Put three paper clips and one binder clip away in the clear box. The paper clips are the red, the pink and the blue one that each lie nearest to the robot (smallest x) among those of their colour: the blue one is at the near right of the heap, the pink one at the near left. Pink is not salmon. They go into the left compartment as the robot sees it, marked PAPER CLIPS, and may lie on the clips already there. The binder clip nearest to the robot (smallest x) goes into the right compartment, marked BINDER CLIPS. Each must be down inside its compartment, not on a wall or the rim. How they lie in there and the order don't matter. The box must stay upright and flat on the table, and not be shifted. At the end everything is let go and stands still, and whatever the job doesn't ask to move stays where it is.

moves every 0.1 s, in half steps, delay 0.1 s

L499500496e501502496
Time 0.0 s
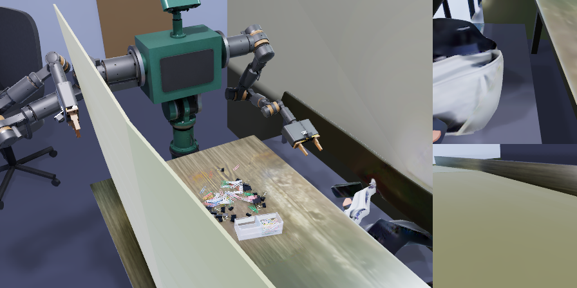C534 R384683536538564433472577558072e302684559 L607755608544537418412499453072e539749732

L499494485499500504500e507506483
L495490468498502511500e514514466
L490484451494504515500e517518450
L480478435494506519500e522520434
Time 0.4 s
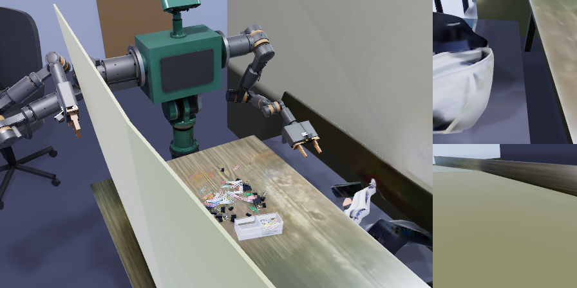C534 R384683536538564433472577558072e302684559 L605754602539539416411491455072e541751726

L467468420493508523500e527522417
L455456410493514523500e531518403
L439442400493520523500e535514391
L422426395495526523500e539508379
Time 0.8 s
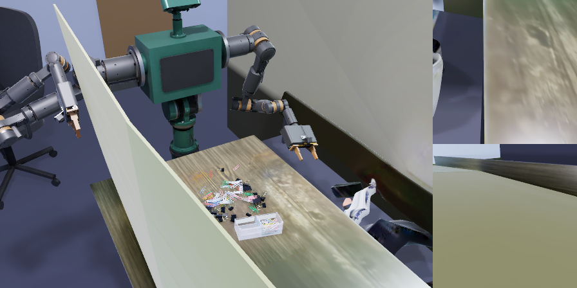C534 R384683536538564433472577558072e302684559 L593747583521542412410472465072e547754706

L408414402497532522500e541498370
L393396409498538518500e543486365
L380386425497544509500e544474363
L371376442499550503500e544460361
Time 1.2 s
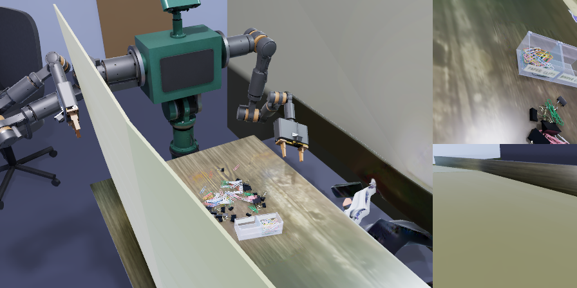C534 R384683536538564433472577558072e302684559 L567728565487543411409458493072e555751679

L370376466501554496500e543446359
L374378490500554487500e537434367
L382388514503554478500e535422372
L399402532503552472500e532414384
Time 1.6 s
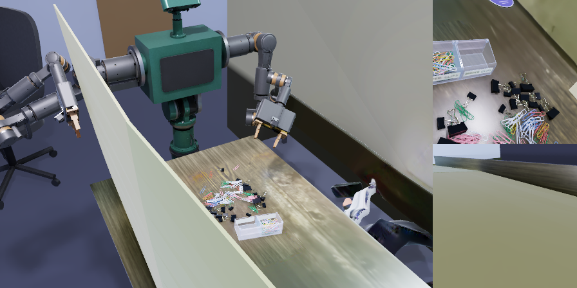C534 R384683536538564433472577558072e302684559 L538705563455549425411465531072e562738652

L414414546501550466500e528408396
L434426554499546460500e523404406
L456440557500540456500e516402416
L477452556499534454500e514404428
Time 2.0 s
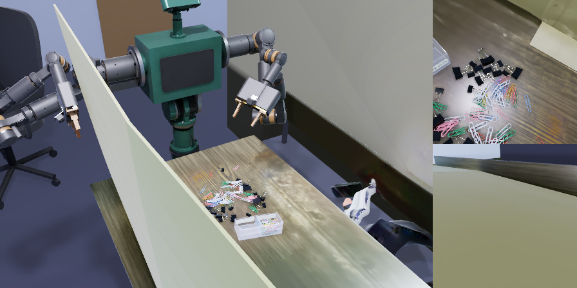C534 R384683536538564433472577558072e302684559 L522691575448566445422489561072e566719631

L491458549498530456500e510410442
L501464542497524459500e506418454
L510468535496518463500e504428463
L513476525496514470500e504442473
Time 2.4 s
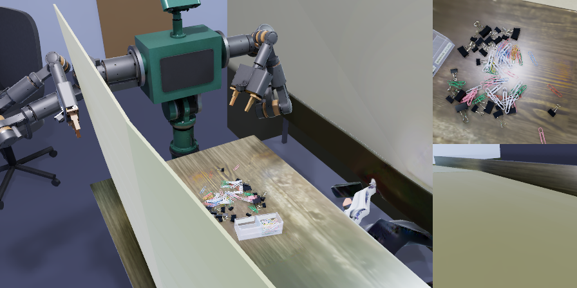C534 R384683536538564433472577558072e302684559 L521684586461580454436512576072e567703621

L511482515497510478500e502458482
L507488508498504488500e501476491
L505492503e501490497
L504496499
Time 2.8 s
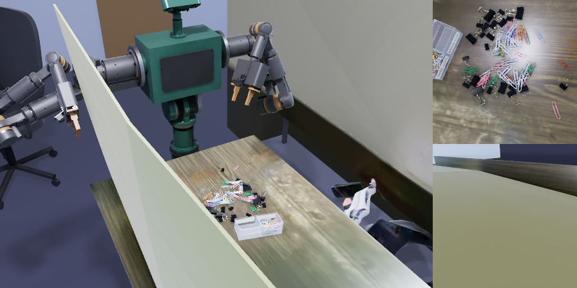C534 R384683536538564433472577558072e302684559 L522682588468583455442520579072e567696617

L504498499
L504498499
L504498499
L504498499
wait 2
L499508496503496501500e499506503
L493528485508490506500e487524506
L483554476518482509500e470546512
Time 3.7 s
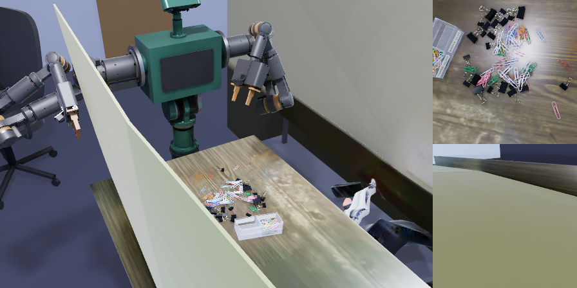C534 R384683536538564433472577558072e302684559 L522684587468584455438518577072e565699618

L475582470527472510500e456562519
L466610469533464510500e443576530
L461632477537460509500e431586540
L454650488540458506500e421588552
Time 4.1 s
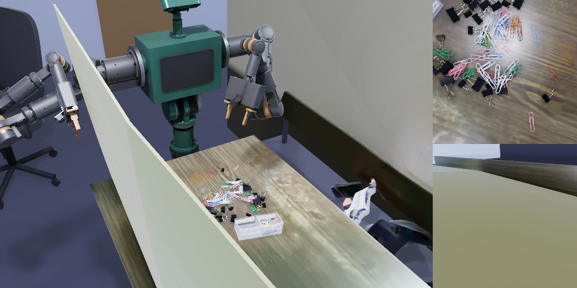C534 R384683536538564433472577558072e302684559 L516706580473590467419497559072e554713624

L448658503540456499500e414582559
L447652518536458494500e412574565
L442648534533462491500e410564571
L443632544528466489500e414552569
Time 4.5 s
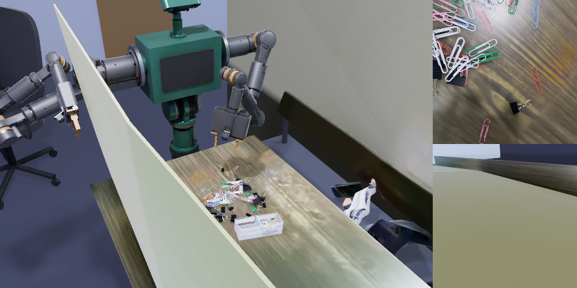C534 R384683536538564433472577558072e302684559 L505738582484598485404489527072e537727637

L448612551525472485500e419538565
L454592551520476485500e427528560
L458570546514482487500e439518550
L468548536509488490500e456510538
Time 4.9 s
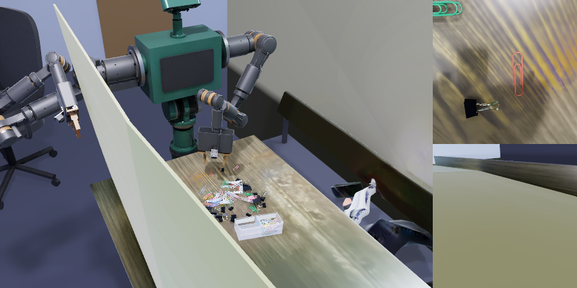C534 R384683536538564433472577558072e302684559 L496759592497600498400497507072e522734649

L482524521504494494500e475506521
L492508509e490502508
hold
hold
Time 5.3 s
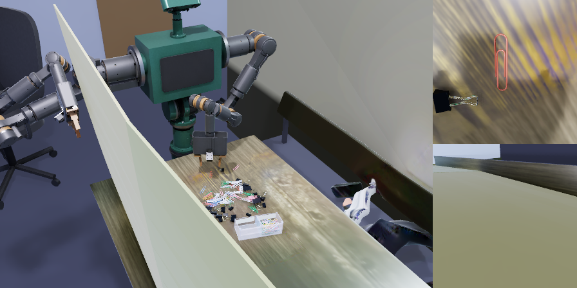C534 R384683536538564433472577558072e302684559 L493762595500600500400500505072e518735652

hold
hold
L500500500500500500460
L500500500500500500460
L500500500500500500460
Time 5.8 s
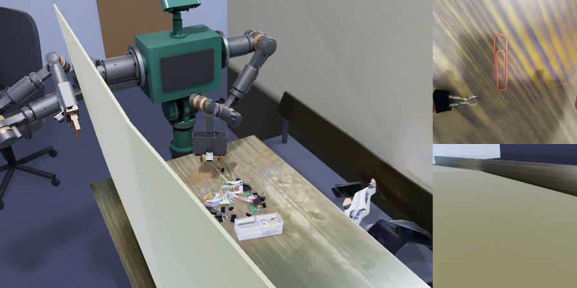C534 R384683536538564433472577558072e302684559 L493762595500600500400500505051e518735652

L500500500500500500468
L500500500500500500480
L500500500500500500491
hold
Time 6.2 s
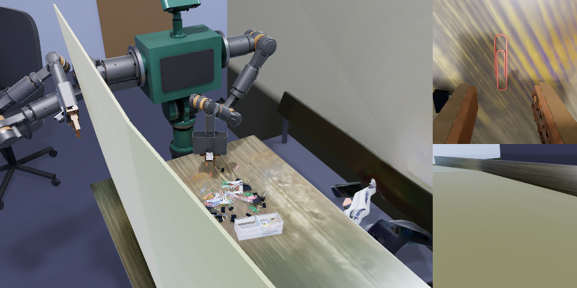C534 R384683536538564433472577558072e302684559 L493762595500600500400500505022e518735652

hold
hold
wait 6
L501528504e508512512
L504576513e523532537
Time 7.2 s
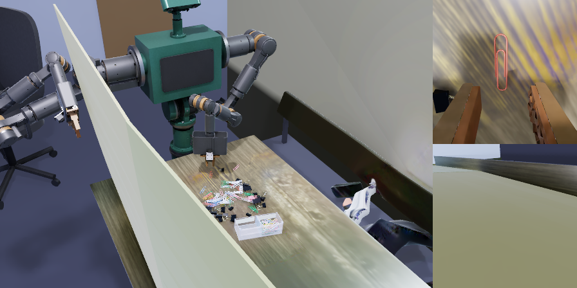C534 R384683536538564433472577558072e302684559 L493763594499600499400499505020e519737654

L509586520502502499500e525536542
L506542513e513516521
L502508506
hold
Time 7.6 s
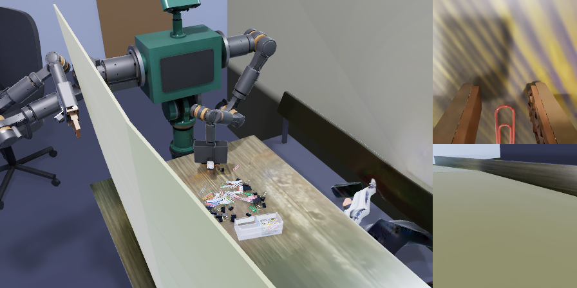C534 R384683536538564433472577558072e302684559 L494775597500600500400500505020e522741659

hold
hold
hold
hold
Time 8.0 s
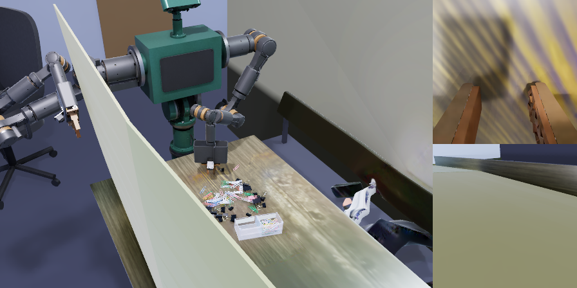C534 R384683536538564433472577558072e302684559 L494775597500600500400500505020e521741659

hold
L499488498e493496498
L499464498e480488492
L500460500e480488492
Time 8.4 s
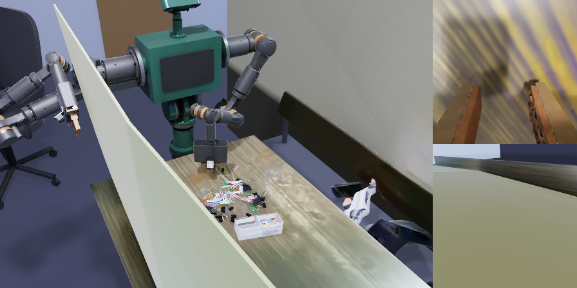C534 R384683536538564433472577558072e302684559 L494771597500600500400500506020e520740658

L497478499e490494495
L500494500
L500500500
hold
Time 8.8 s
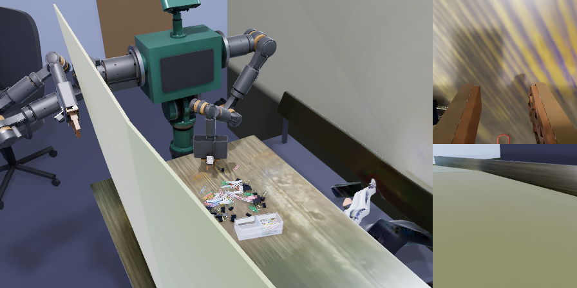C534 R384683536538564433472577558072e302684559 L494768597500600500400500505020e517739659

hold
L499498511e491502510
L500490536502502499500e467504532
L500482568506504500500e443504555
L497478585509500501500e430498568
L500482582509496501500e436494562
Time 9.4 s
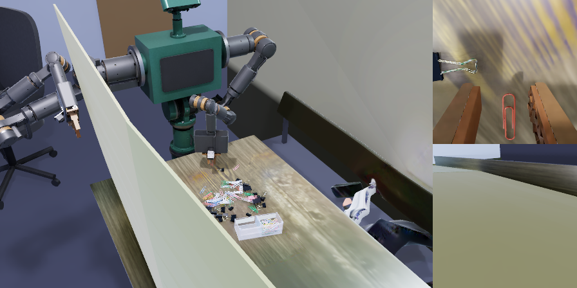C534 R384683536538564433472577558072e302684559 L495765609501600503400501506020e510739666

L498488558509498503500e459494541
L497496522e482496515
L497500505
hold
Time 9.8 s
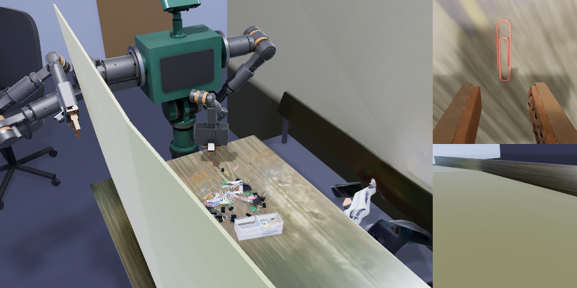C534 R384683536538564433472577558072e302684559 L495763616500600507400499505020e503738673

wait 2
L500524500e506508513
L501566502e520524533
L503574508e523526537
L503540508e511514521
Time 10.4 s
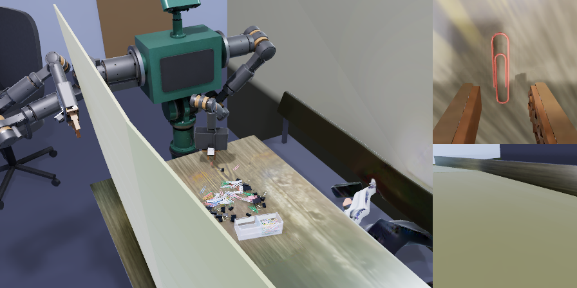C534 R384683536538564433472577558072e302684559 L495773616500600507400499506020e505740676

L501508504
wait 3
L500504500e503502503
L500512500e504504507
L500514500e504504507
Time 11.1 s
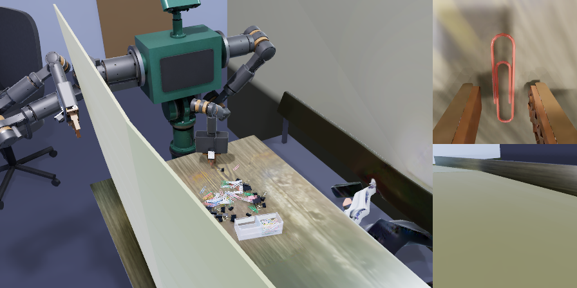C534 R384683536538564433472577558072e302684559 L495775617499600507400499506020e506742678

L500508500e502502506
hold
hold
hold
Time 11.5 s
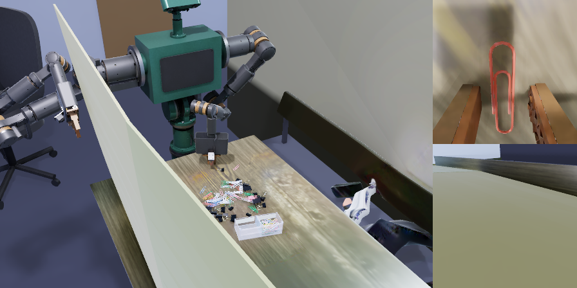C534 R384683536538564433472577558072e302684559 L495775617499600507400499505020e506742678

hold
L500500500500502500489
L500500500500502500489
L500500500500500500495
hold
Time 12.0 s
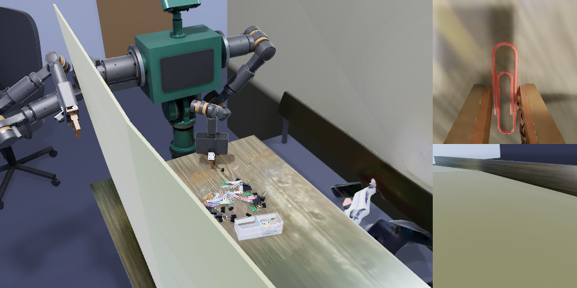C534 R384683536538564433472577558072e302684559 L495776616500600507400499505010e506741677

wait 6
L518456477493500504500e501494478
L548374444479500511500e502478432
L551362445475500513500e504472423
L523430473487500506500e502484461
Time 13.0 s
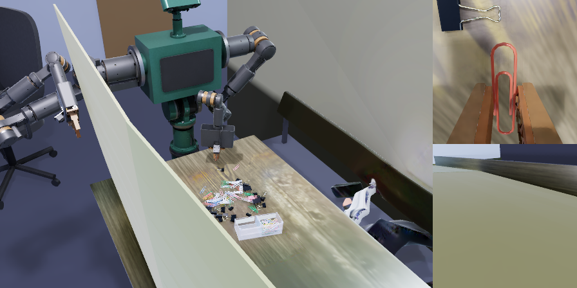C534 R384683536538564433472577558072e302684559 L502757609493600496400493506009e506739671

L504486492
hold
hold
hold
